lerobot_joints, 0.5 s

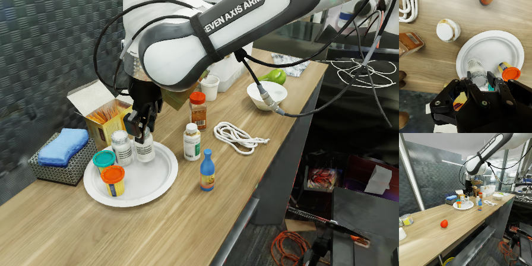R joints -1 21 1 -103 -2 133 -1, 683 2 98, 16 0 -99, -2 100 -1, 39. Camera 357 454 531, 30 -72 -62, -92 -39 0
{"j1.pos": -0.7, "j2.pos": 20.8, "j3.pos": 1.1, "j4.pos": -103.1, "j5.pos": -1.6, "j6.pos": 133.0, "j7.pos": -0.8, "grip.pos": 46}

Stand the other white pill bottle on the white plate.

{"j1.pos": -1.0, "j2.pos": 22.4, "j3.pos": 1.1, "j4.pos": -103.5, "j5.pos": -1.5, "j6.pos": 135.6, "j7.pos": -1.6, "grip.pos": 0}
